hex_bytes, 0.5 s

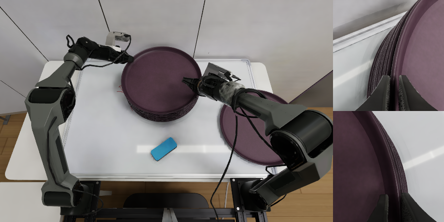R 139 638 402, 2 86 52, 92 19 -35, 11. L -165 641 560, 59 70 39, 78 -38 -49, 6. Camera 761, 0 91 42, 100 0 0

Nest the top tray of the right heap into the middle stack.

7F37F9807800800800FFF80B7E980A800800800FFF
